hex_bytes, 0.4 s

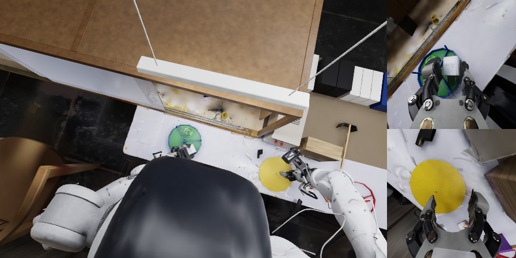R 440 1006 -7, -27 93 23, 83 11 55, 80. L -19 977 72, 73 48 49, 42 26 -87, 42. Camera 1027, 0 98 18, 100 0 0

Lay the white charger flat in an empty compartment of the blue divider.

8008008008008008005547517E4858800800800FFF
